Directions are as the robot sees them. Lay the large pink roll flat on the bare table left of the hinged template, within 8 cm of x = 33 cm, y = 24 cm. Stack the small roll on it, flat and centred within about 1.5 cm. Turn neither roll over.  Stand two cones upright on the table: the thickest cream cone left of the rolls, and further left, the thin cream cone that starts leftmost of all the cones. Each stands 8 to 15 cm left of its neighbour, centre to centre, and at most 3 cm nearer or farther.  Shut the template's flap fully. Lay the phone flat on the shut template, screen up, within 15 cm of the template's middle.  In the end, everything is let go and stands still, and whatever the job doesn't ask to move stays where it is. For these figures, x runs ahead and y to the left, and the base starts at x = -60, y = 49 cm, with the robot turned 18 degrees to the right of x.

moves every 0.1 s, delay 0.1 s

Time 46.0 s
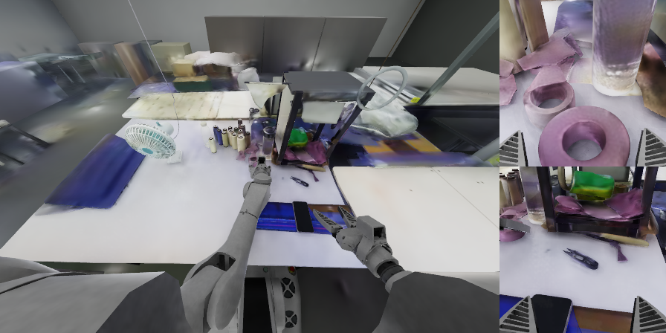C549 R581643314488549586599502513099e562564167 L515666394503558582600502496091e471603253 E500548

L500500500500500500460
L500500500500500500460
L500500500500500500460
L500500500500500500460
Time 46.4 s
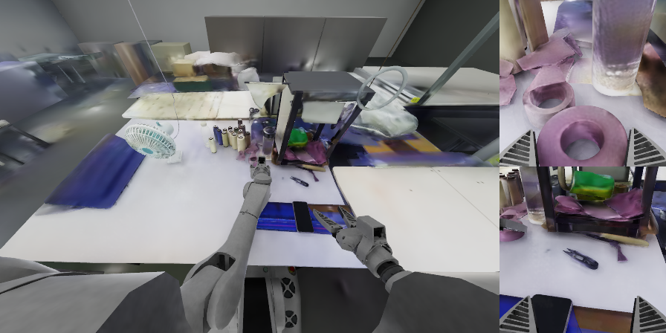C549 R581643314488549586599502513099e562564167 L515666394503558582600502496091e471603252 E500548

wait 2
L497486494
L493473487
L484471475499502500490
L474473466499503501490e470511473
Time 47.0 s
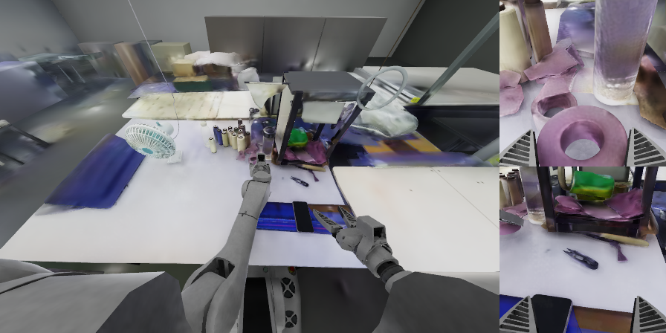C549 R581643314488549586599502513099e562564167 L513656390505557582600500494091e469604247 E500548

L468475462499502501490e462511473
L466475462499503502490
L469474462499503502490
L473474462499503500490
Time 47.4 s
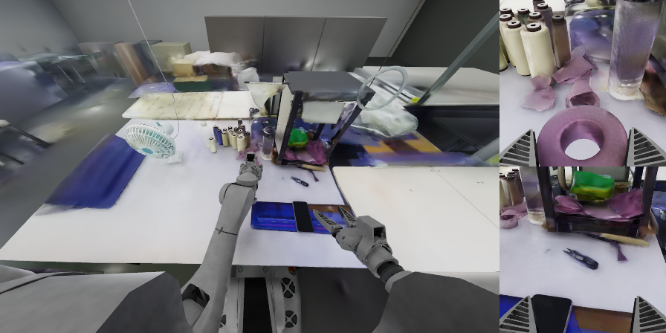C549 R581643314488549586599502513099e562564167 L500644376507558581600501491091e459607237 E500548

L484487476
L495499490
L501503496
L501502497
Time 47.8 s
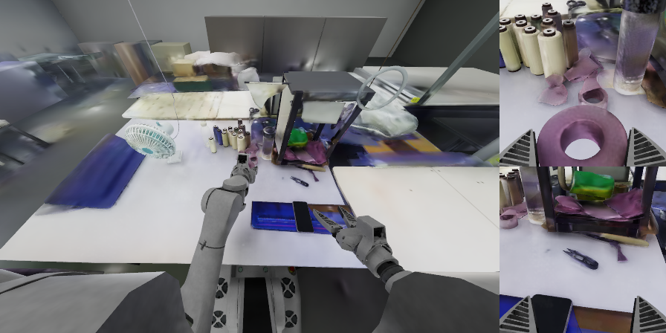C549 R581643314488549586599502513099e562564167 L496640371508558581599501490091e455607232 E500548

L501502498
L501501498
L501501498
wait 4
L495506496e496500493
L483520485500500499490e487497474
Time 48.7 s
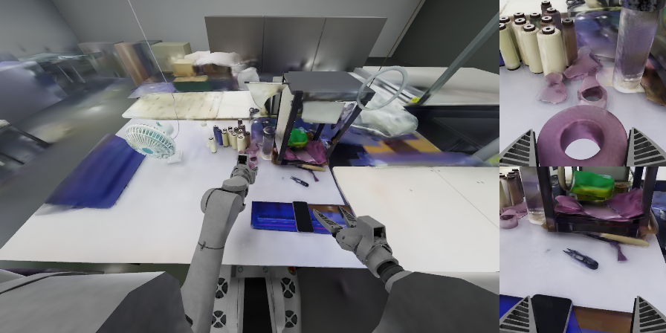C549 R581643314488549586599502513099e562564167 L496642369509559581599501489091e453606227 E500548

L466535471499499498490e477492452
L454544454499500498490e469483435
L451541442500502499490e464473425
L455533435500505502490e464463427
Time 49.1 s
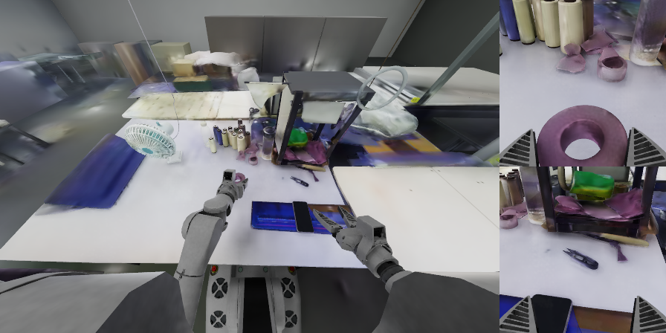C549 R581643314488549586599502513099e562564167 L479656354510558581599498489091e443600208 E500548

L464521437500508503490e467459437
L475511447500508502490e473461451
L487504465500506502490e483473470
L496501484501503501490e493487487
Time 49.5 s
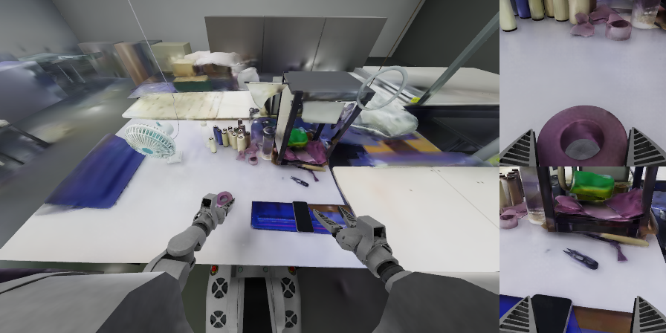C549 R581643314488549586599502513099e562564167 L468662333516559579598501479091e433588189 E500548

L499499497
hold
hold
hold
